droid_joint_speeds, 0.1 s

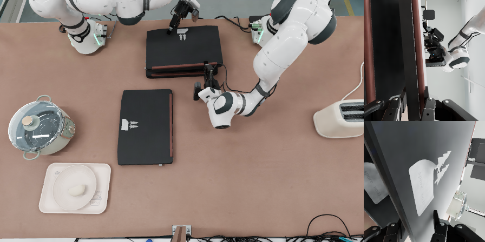R joints 64 80 71 -85 -78 44 76, -14 -52 83, 74 -52 -42, 48 -3 88, 44. L joints -15 55 -22 -100 -33 81 63, 207 140 99, -98 -17 -7, -8 5 100, 29. Camera 854 30 1052, -34 -1 -94, 1 100 -2

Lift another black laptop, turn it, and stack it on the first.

[0.08, -0.02, -0.06, 0.07, 0.11, 0.04, 0.06, 0.89, -0.04, 0.03, -0.01, 0.03, 0.01, 0.01, -0.01, 1.00]
